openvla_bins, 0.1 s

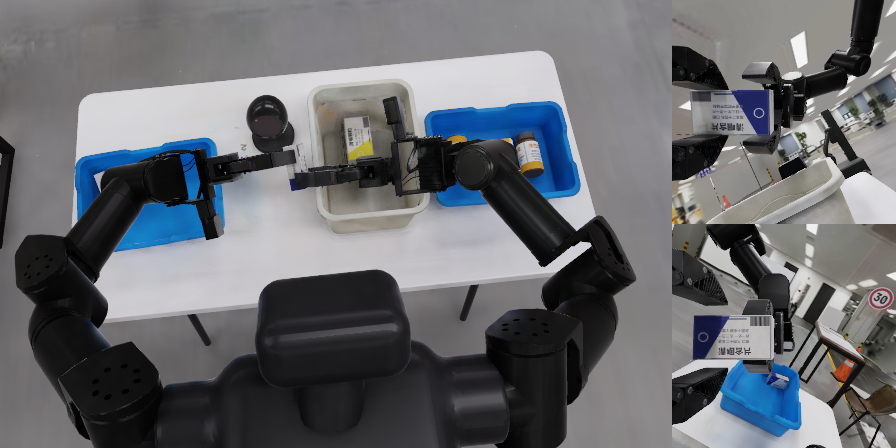R -63 -86 1120, -98 8 20, 18 -19 96, 68. L -81 -126 1118, 98 -16 -14, 11 -18 98, 43. Camera 1296, -2 -35 -94

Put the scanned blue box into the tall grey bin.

126 129 128 128 128 128 67 128 128 128 128 128 128 0
